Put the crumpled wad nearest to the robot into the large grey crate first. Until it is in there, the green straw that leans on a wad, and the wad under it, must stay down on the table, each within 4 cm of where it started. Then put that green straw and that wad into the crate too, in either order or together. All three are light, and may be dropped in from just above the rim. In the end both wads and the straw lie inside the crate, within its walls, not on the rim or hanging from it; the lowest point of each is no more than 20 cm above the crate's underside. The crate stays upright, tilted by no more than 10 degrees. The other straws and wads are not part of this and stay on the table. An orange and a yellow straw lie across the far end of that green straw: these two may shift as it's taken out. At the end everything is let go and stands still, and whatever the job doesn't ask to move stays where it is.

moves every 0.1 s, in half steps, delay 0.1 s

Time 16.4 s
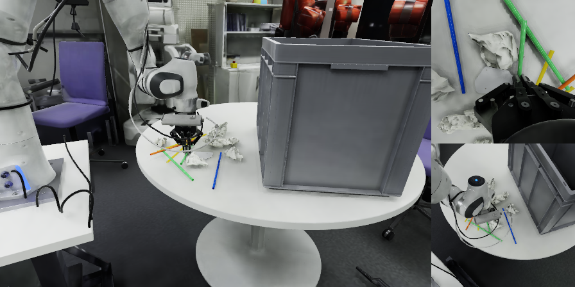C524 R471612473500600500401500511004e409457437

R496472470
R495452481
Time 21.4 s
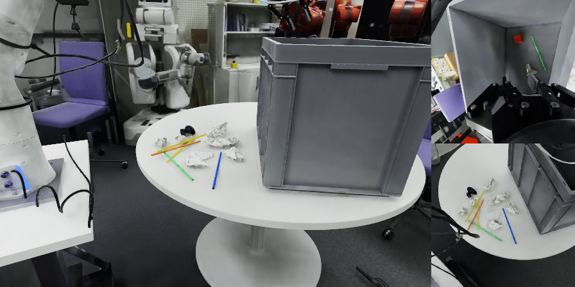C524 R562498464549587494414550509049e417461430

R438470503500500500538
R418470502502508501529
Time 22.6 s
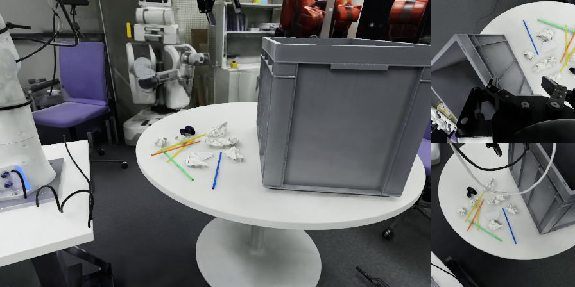C524 R504501463531594486429533562086e377439418

R454580500510534507500
R463582500510534507500
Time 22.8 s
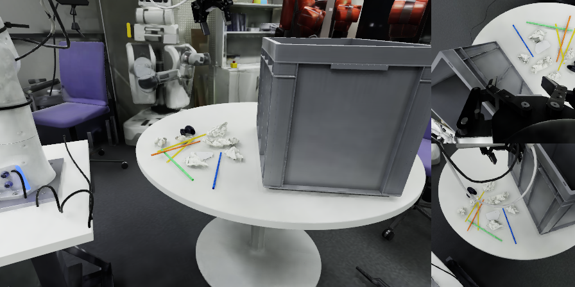C524 R499509463526596486436528572086e376438417

R468582498510534507500
R473584499510534507500
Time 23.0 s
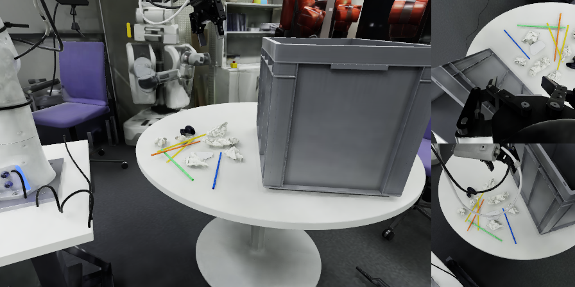C524 R495518463521597486445523581086e375438417

R475588499510534507500
R475590501510536507500
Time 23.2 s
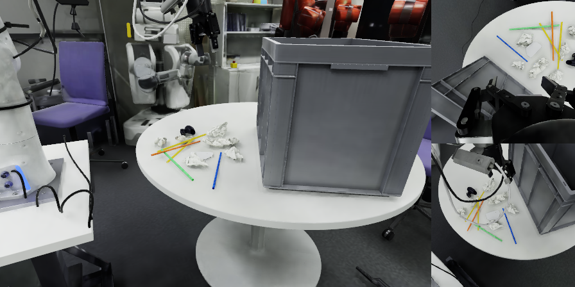C524 R492527462516598488456519588086e376439417

R475592499512536507500
R475594499512534507500
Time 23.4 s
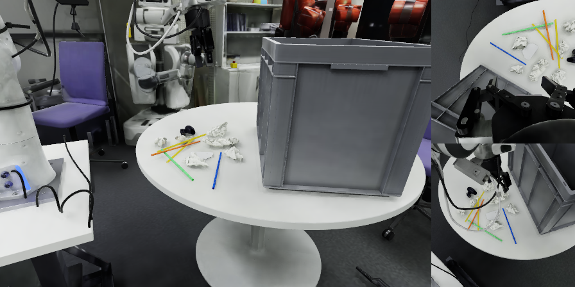C524 R489536462512599489468514594086e378439418

R475598499510534507500
R475606501510534507500
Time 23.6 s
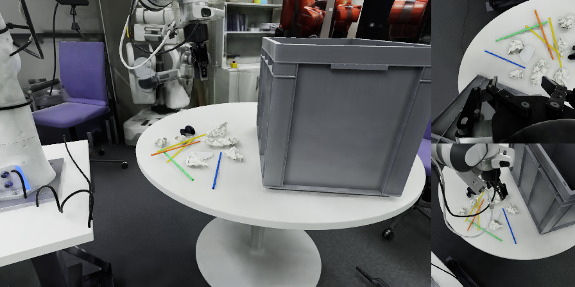C524 R486547461507599492480509598086e380439419

R475614501510534506500
R479624498510532506500
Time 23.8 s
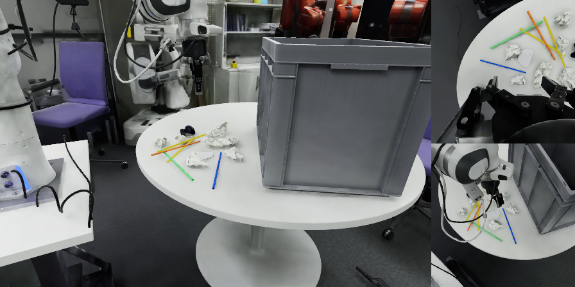C524 R483558461504600495493505600086e383440420

R482626501510530506500
R490618503507520504500
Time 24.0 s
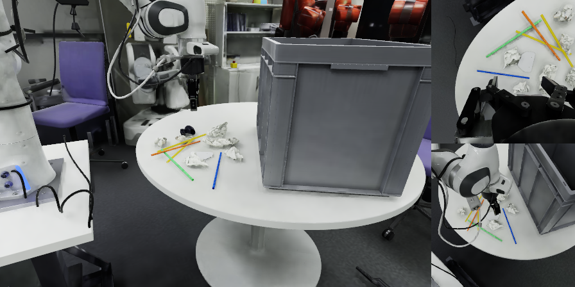C524 R480571461500600498504502600086e388442422

R494608502504510501500
R499588502
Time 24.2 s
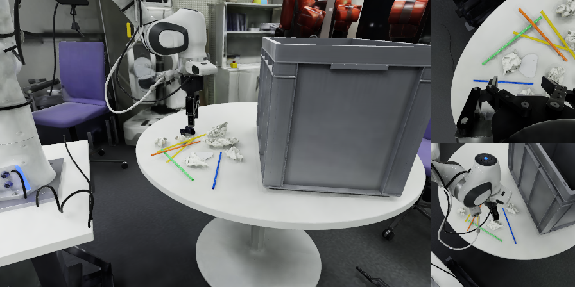C524 R479583461499600499508501600086e394445425

R501574504
R503552503
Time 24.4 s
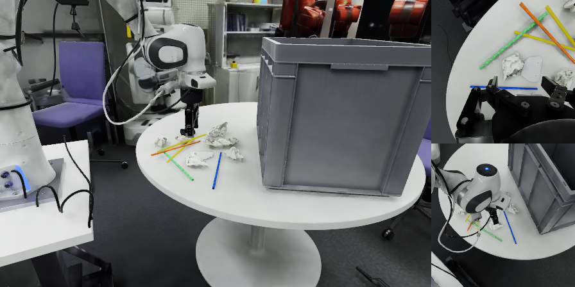C524 R479589460500600499509501600086e397447427

R503538503
R503518503
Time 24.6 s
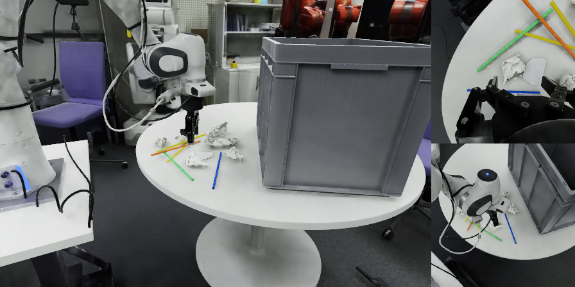C524 R479594460500600499509501600086e400449428

R503506503
R503500503
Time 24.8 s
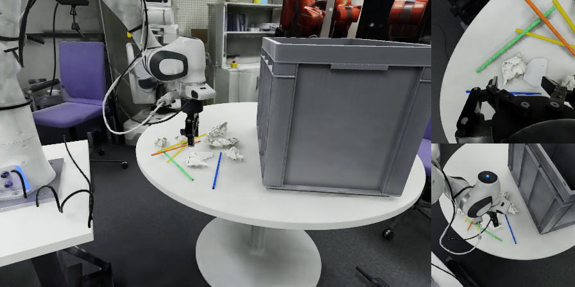C524 R479596460500600499509501600086e401449429

R501500504
hold
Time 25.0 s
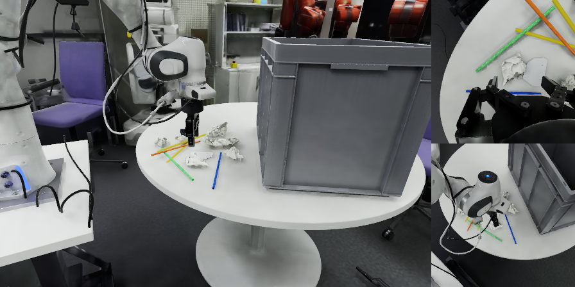C524 R479596461500600499509501600086e402449429

hold
hold
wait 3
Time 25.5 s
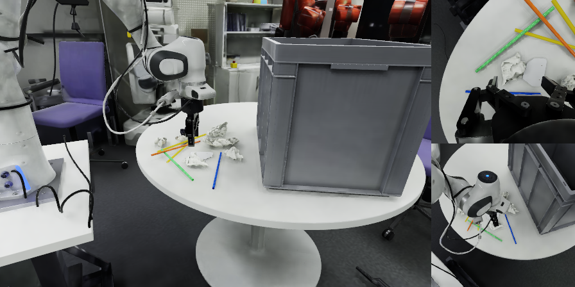C524 R479596461500600500508500600086e402449429

hold
R502516499500496500500
R501530498500494500500
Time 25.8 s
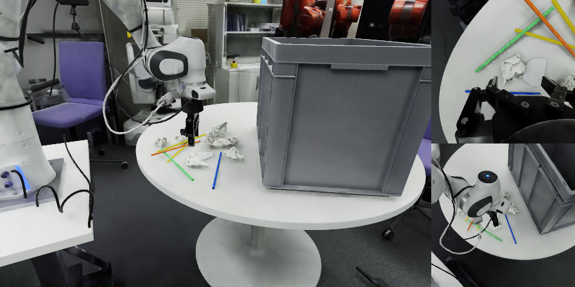C524 R479596461500600500507500600086e402450429

R503548497500492500500
R504554499500490500500
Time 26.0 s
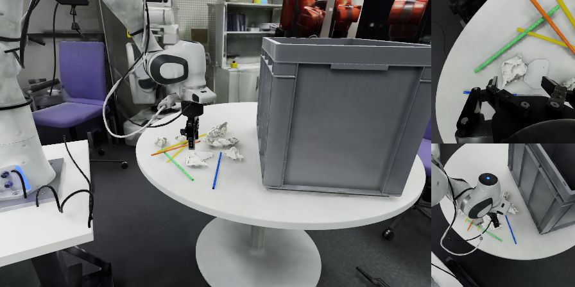C524 R479601460500600500504500600086e405452430

R502552501
R502550501
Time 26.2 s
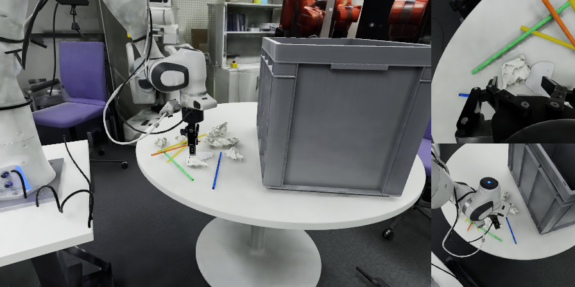C524 R479607460500600499502501600086e409455432

R501540502
R502532501
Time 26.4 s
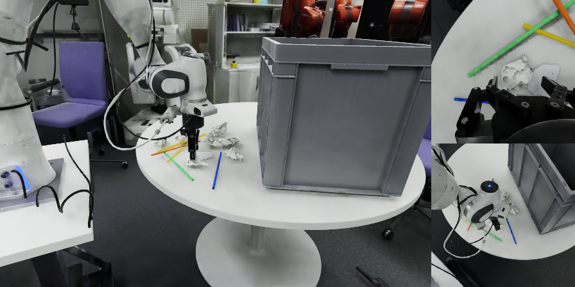C524 R479611460500600499502501600086e411457433

R502520499
R502514499
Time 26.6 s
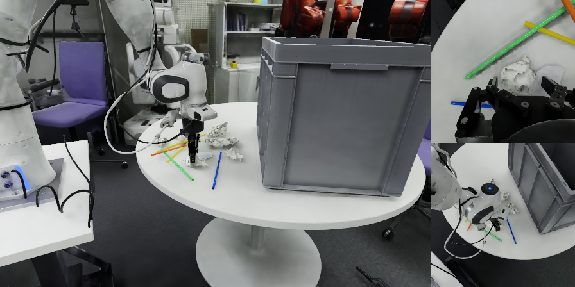C524 R479614460500600499502501600086e413459434

R500506500
hold
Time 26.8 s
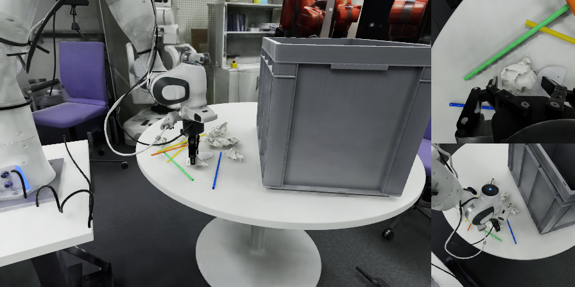C524 R479615460500600500502500600086e413459434

hold
hold
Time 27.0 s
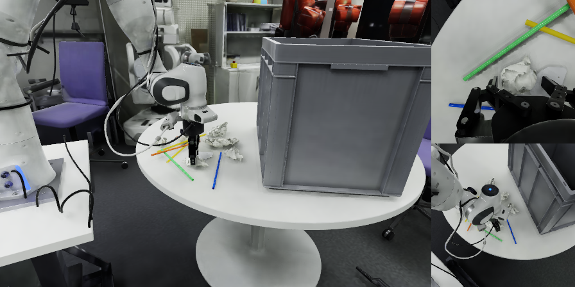C524 R479615460500600500502500600086e414460434

R500498500500500500460
R500498500500500500460
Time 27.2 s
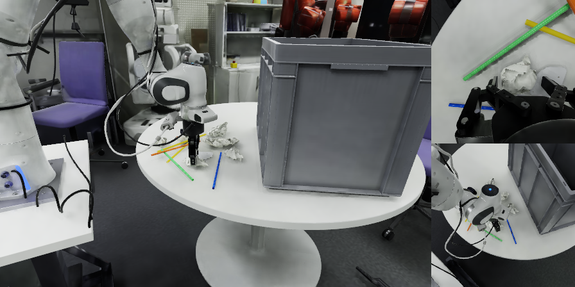C524 R479615460500600500502500600084e414460434

R500498500500500500460
R500498500500500500460
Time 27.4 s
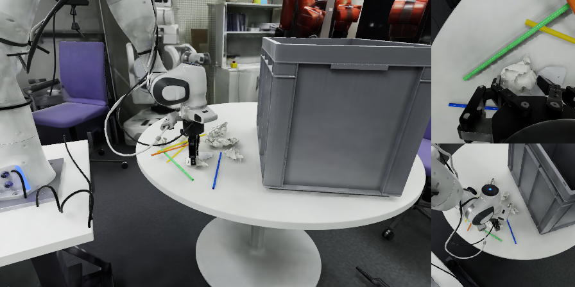C524 R479615460500600500502500600066e414459434

R500500500500500500460
R500500500500500500460
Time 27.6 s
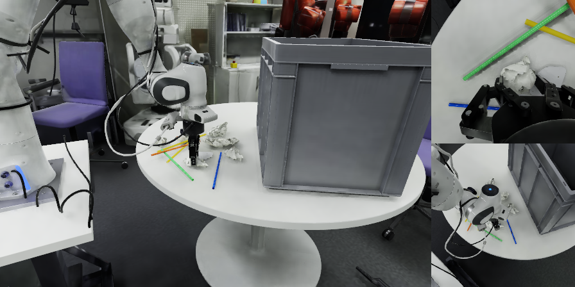C524 R479615460500600500502500600064e414459434

R500500500500500500460
R500482500500500500460
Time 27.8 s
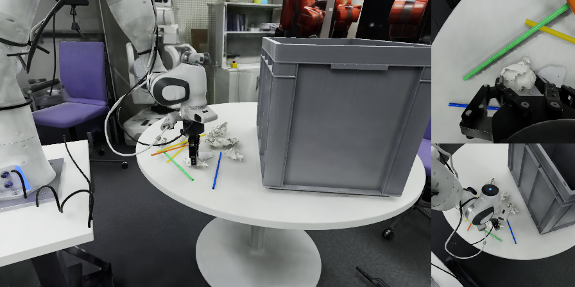C524 R479615460500600500502500600064e413459434

R500464500
R498436499
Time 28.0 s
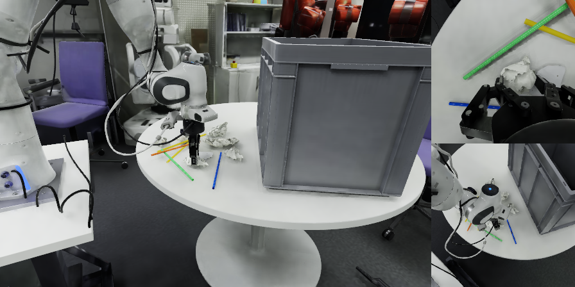C524 R480613461500600500502500600064e412458433

R497422497
R499402498499496498490
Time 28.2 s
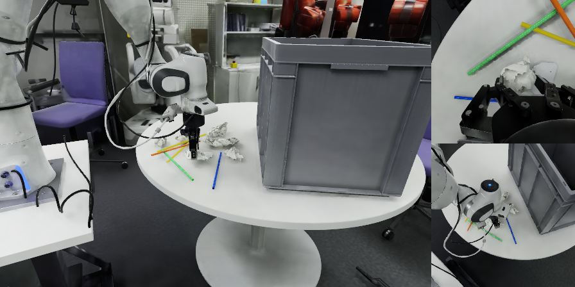C524 R480604461500600500502500600064e407453431

R502388499499492496490
R506372500496488493490
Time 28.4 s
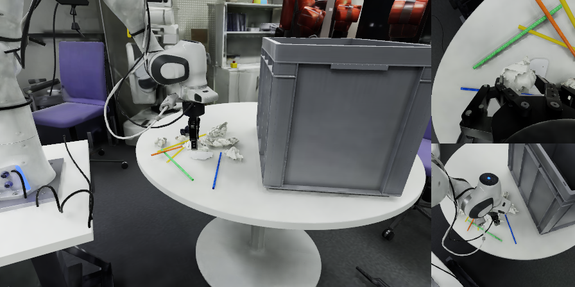C524 R480595461501600501500499600064e402450429

R513368501495486491490
R517368502495482489490
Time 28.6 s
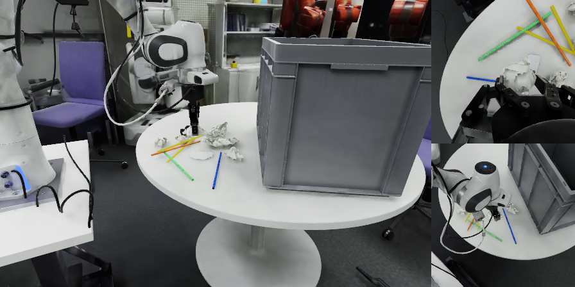C524 R482578462506600500494501600064e391444424

R518370503497480488490
R518368503497480488490
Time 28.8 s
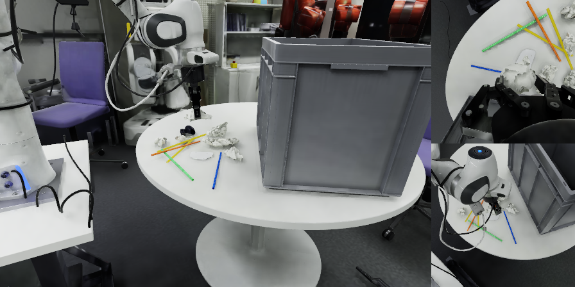C524 R484564462510599499486502599064e384441420

R518368503496478487490
R519368503494476485490
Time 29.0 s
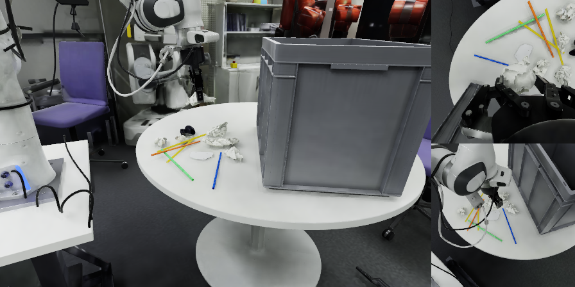C524 R486550463515599500478504597064e377439417

R519370503496476485490
R520370505496476487490
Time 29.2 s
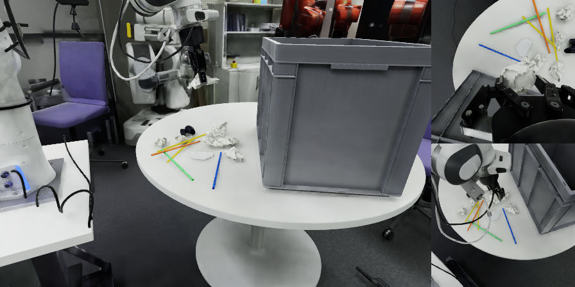C524 R488539463520598500472506596064e373438415

R521368502496476485490
R530372504496476485490
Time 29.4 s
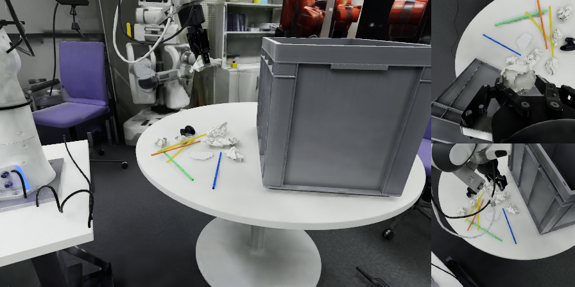C524 R491522464527596501461510592064e368437412

R537374504496476485490
R558384500496476487490
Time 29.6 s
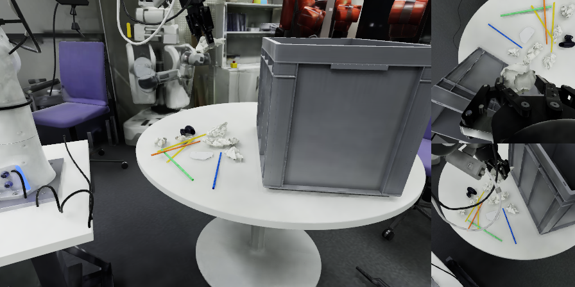C524 R494508465533595503454513588064e366437411

R575390500496476487490
R602416501496478487490
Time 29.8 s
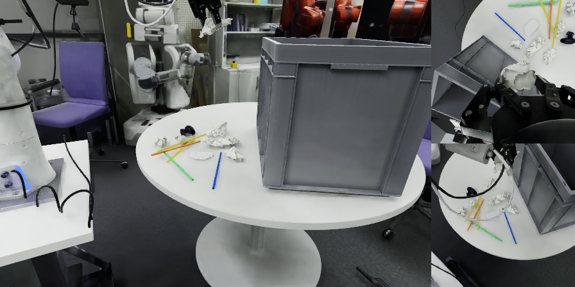C524 R502496464538593505447517583064e369437412

R617436503496478487490
R632468499497480488490
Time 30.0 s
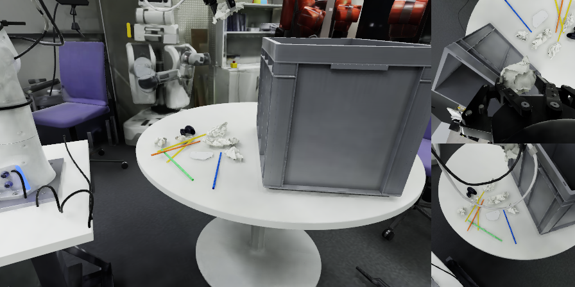C524 R513489465542591507441522578064e376438415

R638486495497482488490
R640510495497484490490
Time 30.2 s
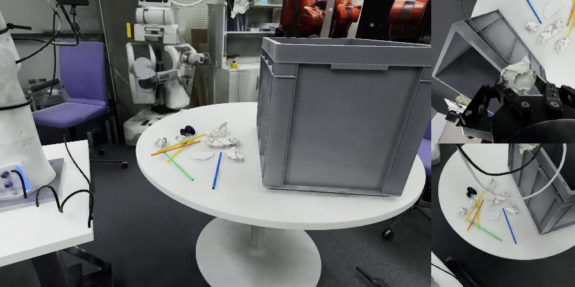C524 R527488464545589509437525573064e385441419

R636522497499484490490
R625530494500490494490
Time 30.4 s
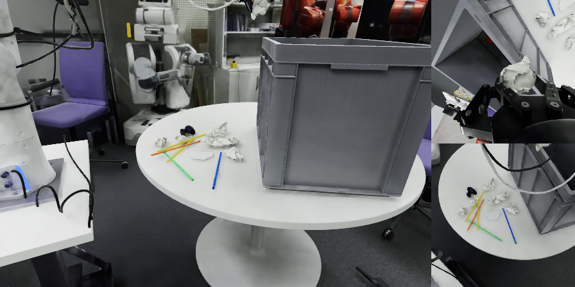C524 R541490464548587511433528569064e396445423

R616532493499494496490
R595526497
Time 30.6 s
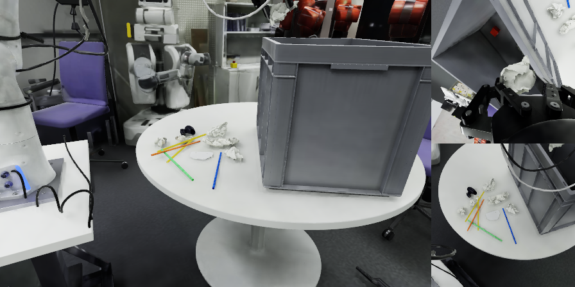C524 R553494463549586512432529568064e406452426

R581522498
R555514497
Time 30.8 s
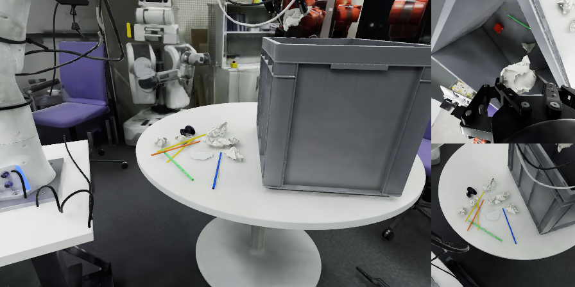C524 R561497462549586512432529567064e414458428

R542510501
R521504502
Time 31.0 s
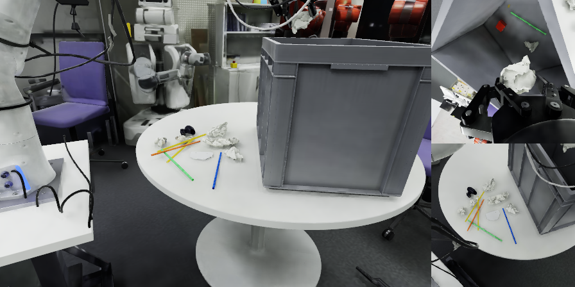C524 R565498462549587512432529567064e418461428

R508500500
hold
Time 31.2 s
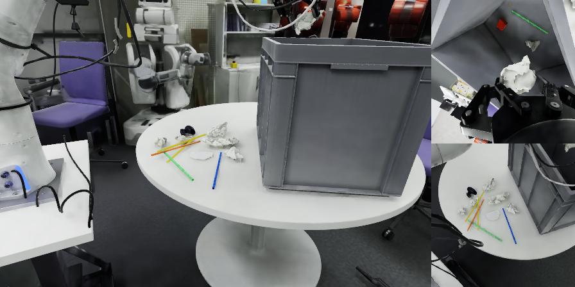C524 R567498462549587512432529567064e420464429

hold
hold
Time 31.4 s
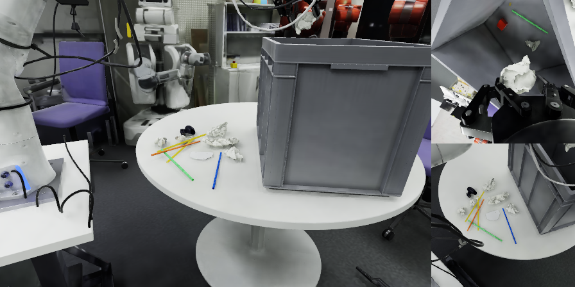C524 R567498462549587512432529567064e420464429

hold
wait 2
R498500501500502500523
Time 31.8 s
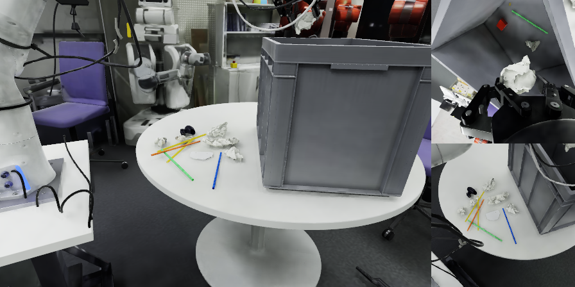C524 R567498462549587512432529567064e420464429

R500498500500502500523
R500498500500500500523
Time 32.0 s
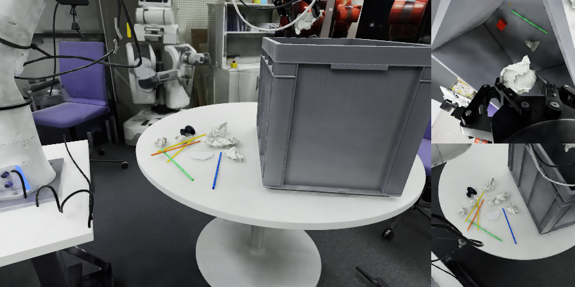C524 R566498462549587512432529568070e420464429

R500498500500500500516
R500498500500500500508
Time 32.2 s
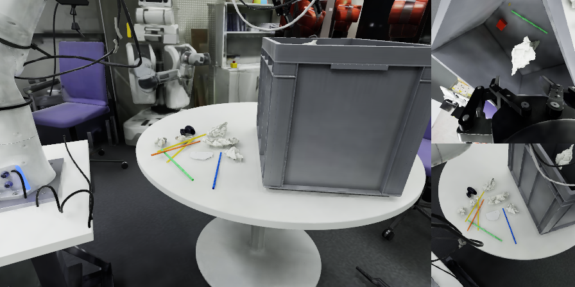C524 R566498462549587512432529568083e420464429

hold
R495486497
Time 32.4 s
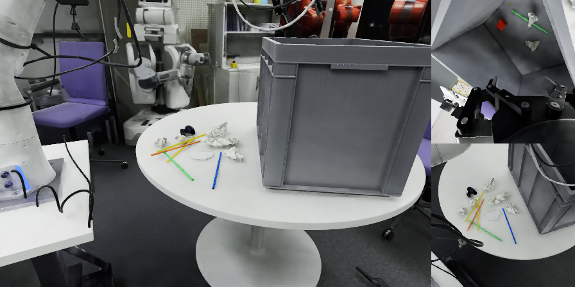C524 R566498462549587512432529568086e420464429

R489476497
R476456494
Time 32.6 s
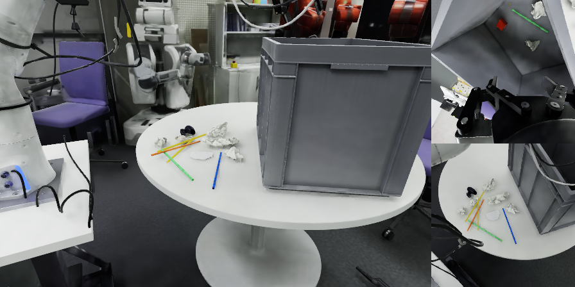C524 R566496462549586512432529568086e419463428

R467446493
R462442492
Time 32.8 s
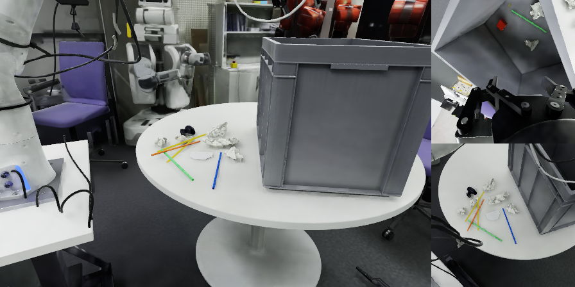C524 R562490461549586512432529568086e417460427

R464444489
R475458492
